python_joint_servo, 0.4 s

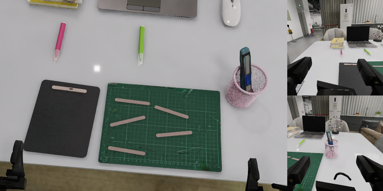R joints 0 0 2 2 6 0, 180 -283 168, 99 3 -13, 3 -100 4, 90. L joints -2 4 0 -3 7 3, 183 287 180, 100 0 -3, -1 -100 -8, 90. Camera -2 6 853, 42 -1 -91, 5 -100 4
right.servo_j([0.003, -0.005, 0.028, 0.038, 0.105, -0.004])
right.gripper.move(0.090)
left.servo_j([-0.034, 0.066, 0.001, -0.044, 0.116, 0.054])
left.gripper.move(0.090)

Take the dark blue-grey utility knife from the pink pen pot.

right.servo_j([0.012, 0.262, -0.227, 0.010, 0.263, -0.021])
right.gripper.move(0.083)
left.servo_j([-0.074, 0.205, -0.090, 0.003, 0.215, 0.109])
left.gripper.move(0.078)
